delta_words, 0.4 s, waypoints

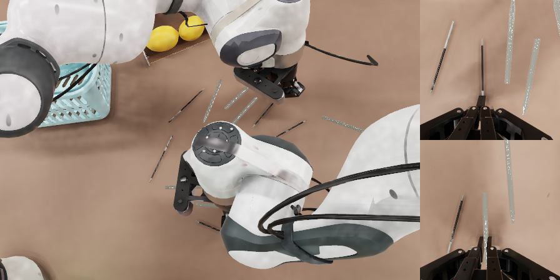R -52 837 207, 0 100 0, 11 0 99, 8. L 66 838 482, 0 100 0, -77 0 64, 2. Camera 851, -11 91 40, 99 12 0

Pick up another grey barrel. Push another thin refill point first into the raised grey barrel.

R right 26 up 40 away 8 tipnear 2 ccw 1 tipleft 2 close 8 L left 18 up 47 near 4 tipaway 1 ccw 6 tipleft 1 close 1
